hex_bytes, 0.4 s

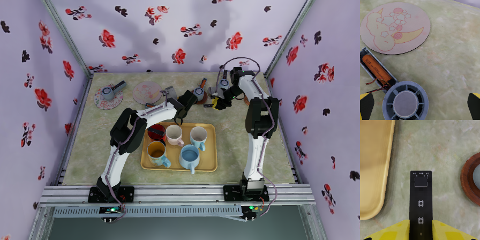R 186 858 599, -58 81 -2, -3 1 100, 20. L -51 862 611, -33 62 71, 90 -3 44, 92. Camera 960, 1 86 51, 100 -1 0

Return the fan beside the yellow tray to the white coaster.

800800800800800800FFF75E814873AAF84D61F000
